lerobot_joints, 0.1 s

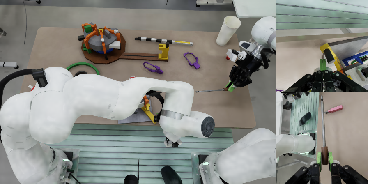R joints 36 -16 -50 -133 9 87 -98, 313 -422 150, -49 45 -75, 86 10 -50, 15. L joints -55 23 -28 -106 38 101 72, 205 -106 55, 41 38 -83, -27 92 29, 0. Camera -150 0 1036, 44 0 -90, 2 -100 1
{"right_j1.pos": 35.8, "right_j2.pos": -16.1, "right_j3.pos": -49.7, "right_j4.pos": -133.3, "right_j5.pos": 9.2, "right_j6.pos": 87.3, "right_j7.pos": -98.2, "right_grip.pos": 18, "left_j1.pos": -55.0, "left_j2.pos": 23.4, "left_j3.pos": -28.3, "left_j4.pos": -105.6, "left_j5.pos": 38.2, "left_j6.pos": 100.8, "left_j7.pos": 71.5, "left_grip.pos": 0}

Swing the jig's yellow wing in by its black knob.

{"right_j1.pos": 35.8, "right_j2.pos": -16.1, "right_j3.pos": -49.7, "right_j4.pos": -133.3, "right_j5.pos": 9.2, "right_j6.pos": 87.3, "right_j7.pos": -98.2, "right_grip.pos": 0, "left_j1.pos": -55.4, "left_j2.pos": 22.7, "left_j3.pos": -28.4, "left_j4.pos": -106.5, "left_j5.pos": 38.4, "left_j6.pos": 100.5, "left_j7.pos": 70.7, "left_grip.pos": 0}
